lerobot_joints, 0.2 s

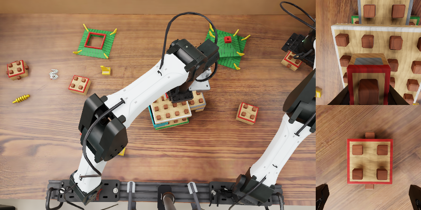R joints -25 139 126 -56 5 12, 496 -505 79, 29 -23 -93, -63 -78 0, 81. L joints -47 121 115 -83 -10 30, 302 -26 152, 13 12 -98, -96 -24 -16, 31. Camera -7 14 837, 36 2 -93, 2 -100 -1
{"right_j1.pos": -25.1, "right_j2.pos": 138.8, "right_j3.pos": 125.6, "right_j4.pos": -55.6, "right_j5.pos": 5.0, "right_j6.pos": 11.8, "right_grip.pos": 86, "left_j1.pos": -47.3, "left_j2.pos": 121.0, "left_j3.pos": 114.7, "left_j4.pos": -83.4, "left_j5.pos": -10.1, "left_j6.pos": 29.7, "left_grip.pos": 33}

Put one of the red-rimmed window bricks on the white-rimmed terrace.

{"right_j1.pos": -25.1, "right_j2.pos": 138.8, "right_j3.pos": 125.6, "right_j4.pos": -55.6, "right_j5.pos": 5.0, "right_j6.pos": 11.8, "right_grip.pos": 87, "left_j1.pos": -47.2, "left_j2.pos": 119.2, "left_j3.pos": 110.7, "left_j4.pos": -81.2, "left_j5.pos": -10.2, "left_j6.pos": 30.2, "left_grip.pos": 0}
